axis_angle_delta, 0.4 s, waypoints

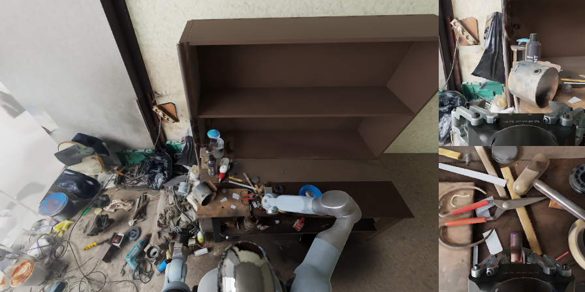R 521 -243 16, 35 -2 -94, -8 -100 0, 19. L 426 220 118, 96 -14 -25, -14 -99 -1, 103. Camera -43 63 1283, 66 -3 -75, -5 -100 0

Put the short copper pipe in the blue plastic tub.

right position: 0.2 -1.1 4.6; rotation: 0.52 0.39 0.76 0.7; gripper: 0.0
